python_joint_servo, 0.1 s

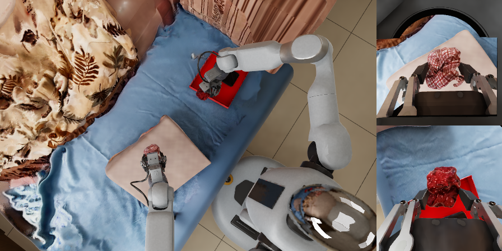R joints 38 39 -111 80 57 -14 -38, 503 -298 107, 10 30 -95, 94 -33 0, 67. L joints -16 -34 72 -108 -78 30 -14, 538 119 196, 53 -38 -76, -69 -72 -11, 71. Camera 345 104 1517, 10 -14 -99, -83 -56 0
right.servo_j([0.669, 0.683, -1.929, 1.395, 0.992, -0.240, -0.661])
right.gripper.move(0.067)
left.servo_j([-0.284, -0.599, 1.256, -1.886, -1.366, 0.526, -0.251])
left.gripper.move(0.071)

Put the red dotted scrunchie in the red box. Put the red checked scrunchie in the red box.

right.servo_j([0.680, 0.651, -1.977, 1.350, 0.867, -0.051, -0.770])
right.gripper.move(0.025)
left.gripper.move(0.030)
